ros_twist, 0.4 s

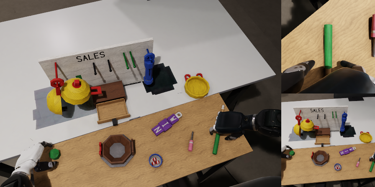R 354 -293 22, -20 17 -97, 56 83 3, 46, tips -31 77 171, -33 142 178, -32 98 117, -52 101 114, -69 103 109. L 444 327 21, 18 -40 -90, 98 16 12, 57, tips -7 76 174, -7 147 186, 6 98 122, 25 101 123, 44 103 122. Camera 141 72 862, 48 -13 -87, -25 -97 0

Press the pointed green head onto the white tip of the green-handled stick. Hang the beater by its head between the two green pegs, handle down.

right_twist: {linear: {x: 0.002, y: -0.001, z: -0.028}, angular: {x: 0.00, y: -0.01, z: -0.01}}
right_gripper: {position: 0.044}
right_thumb: {thumb_x: 0.000, thumb_y: 0.000, thumb_z: 0.000}
right_index: {index_x: 0.000, index_y: 0.000, index_z: 0.000}
right_middle: {middle_x: 0.000, middle_y: 0.000, middle_z: 0.000}
right_ring: {ring_x: 0.000, ring_y: 0.000, ring_z: 0.000}
right_little: {little_x: 0.000, little_y: 0.000, little_z: 0.000}
left_twist: {linear: {x: 0.000, y: -0.002, z: -0.009}, angular: {x: -0.01, y: -0.01, z: 0.01}}
left_gripper: {position: 0.000}
left_thumb: {thumb_x: 0.001, thumb_y: 0.020, thumb_z: -0.002}
left_index: {index_x: 0.000, index_y: -0.021, index_z: -0.002}
left_middle: {middle_x: 0.000, middle_y: 0.000, middle_z: 0.000}
left_ring: {ring_x: 0.000, ring_y: 0.000, ring_z: 0.000}
left_little: {little_x: 0.000, little_y: 0.000, little_z: 0.000}
